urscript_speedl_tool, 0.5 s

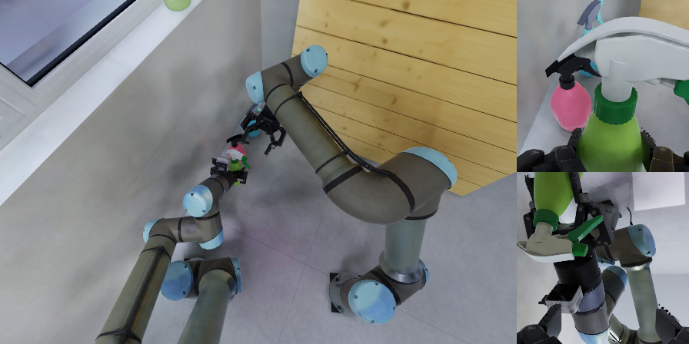R -40 587 355, -50 32 -81, 85 0 -52, 87. L -118 757 367, 23 70 68, 96 -3 -29, 56. Camera 965, -4 91 42, 100 4 0

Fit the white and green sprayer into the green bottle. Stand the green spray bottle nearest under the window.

speedl(in_tool([0.000, 0.000, 0.000, 0.00, 0.00, 0.00]), a=5) # right
rq_move(0) # right
speedl(in_tool([-0.074, -0.123, 0.074, 0.73, 0.03, -0.56]), a=5) # left
rq_move(206) # left
